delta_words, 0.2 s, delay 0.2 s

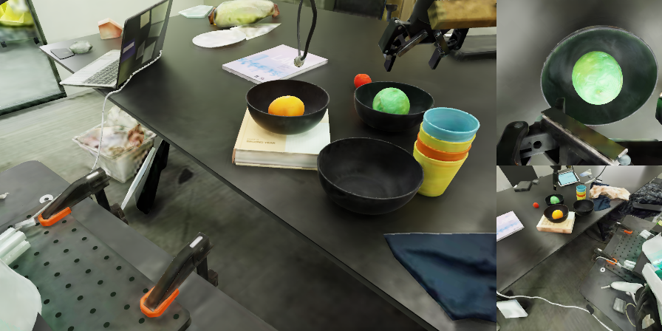R 317 268 676, -4 95 30, -100 -1 -9, 89. Camera 410, -2 60 80, 100 3 0

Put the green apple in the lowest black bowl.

R up 2 tipaway 0
